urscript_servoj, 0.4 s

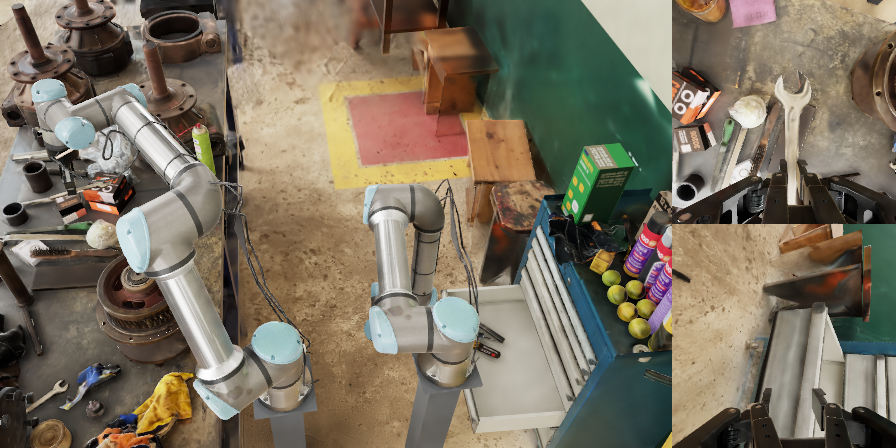R joints 82 -3 102 -48 142 -45, 368 -348 280, 27 -84 -48, 15 -45 88, 45. L joints 122 -63 58 -87 -82 -72, 497 727 991, -4 13 -99, -97 -24 1, 13. Camera -790 202 2138, 67 -10 -73, -15 -99 0
servoj([1.4347, -0.0455, 1.7830, -0.8391, 2.4855, -0.7920]) # right
rq_move(125) # right
servoj([2.1244, -1.1049, 1.0182, -1.5170, -1.4356, -1.2479]) # left
rq_move(217) # left

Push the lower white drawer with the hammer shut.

servoj([1.3534, -0.0550, 1.8265, -0.9620, 2.4332, -0.8944]) # right
rq_move(255) # right
rq_move(255) # left
